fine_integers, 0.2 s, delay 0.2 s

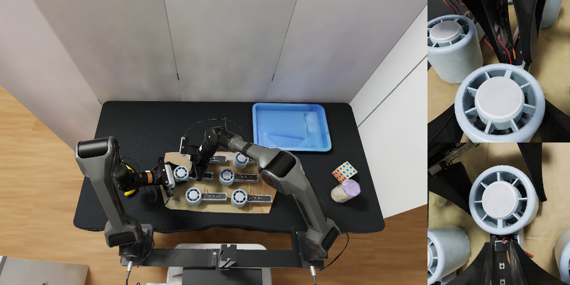R 249 117 58, -29 39 -87, 95 0 -31, 13. L 250 165 30, 30 -80 -52, -95 -32 -5, 59. Camera -110 30 1013, 46 1 -89, 2 -100 0
24902,11658,5838,-19218,-18038,-855,1279,24976,16531,2989,18947,-13966,11025,5886

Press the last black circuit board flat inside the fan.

25139,11480,6207,-19267,-18091,-990,1305,24879,16668,2768,19081,-13932,10880,1772
